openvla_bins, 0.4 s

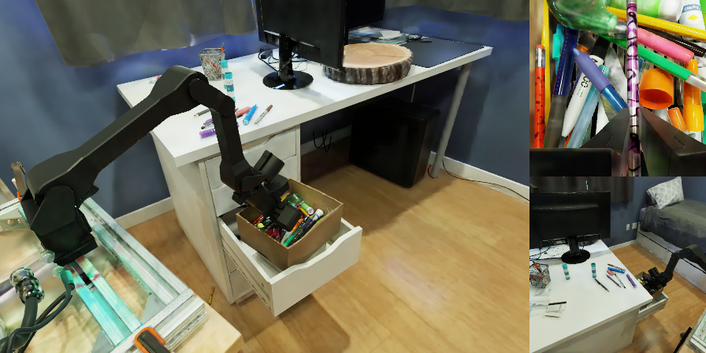R 44 114 917, 44 45 77, 69 37 -62, 4. Camera 413, -7 -82 -57

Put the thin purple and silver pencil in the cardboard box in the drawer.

128 129 128 127 128 128 58
